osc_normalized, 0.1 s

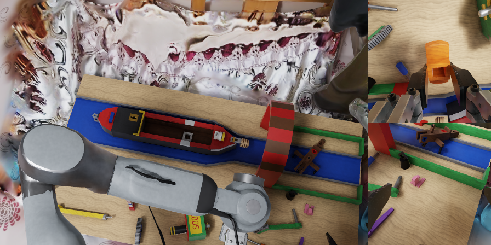R 301 -326 233, 79 23 -57, 27 -96 -1, 100. L 350 -58 210, 24 -5 -97, 19 98 -1, 25. Camera 106 59 1290, 40 1 -92, 3 -100 0

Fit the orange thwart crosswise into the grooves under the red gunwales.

[0.000, 0.000, 0.000, 0.000, 0.000, 0.000, -1.00, 0.075, 0.048, 0.036, 0.000, -0.002, 0.115, 1.00]
